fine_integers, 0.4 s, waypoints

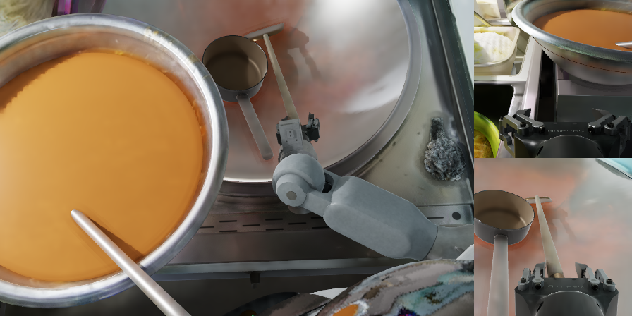R 481 -281 -11, 65 -44 -61, -37 -90 25, 51. L 293 450 124, 74 -33 -58, -39 -92 3, 102. Camera 85 61 952, 34 -16 -93, -41 -91 0
48068,-28053,-1085,24955,-3324,11016,5111,29250,45032,12392,25767,-4952,13073,10180

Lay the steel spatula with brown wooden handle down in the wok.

47495,-27592,4035,24373,-3136,12070,5110,29250,45032,12392,25767,-4952,13073,10180
